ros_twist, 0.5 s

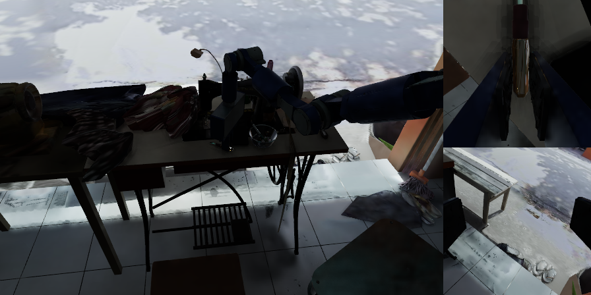R 391 -402 125, 93 -1 -36, 10 -95 29, 86. L 590 343 20, 6 -2 -100, 48 -87 5, 12. Camera -26 785 659, 63 -43 -65, -56 -83 0

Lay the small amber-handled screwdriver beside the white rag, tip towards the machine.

right_twist: {linear: {x: 0.000, y: 0.000, z: 0.000}, angular: {x: 0.00, y: 0.00, z: 0.00}}
right_gripper: {position: 0.086}
left_twist: {linear: {x: -0.035, y: -0.011, z: 0.095}, angular: {x: 0.00, y: 0.00, z: 0.00}}
left_gripper: {position: 0.000}
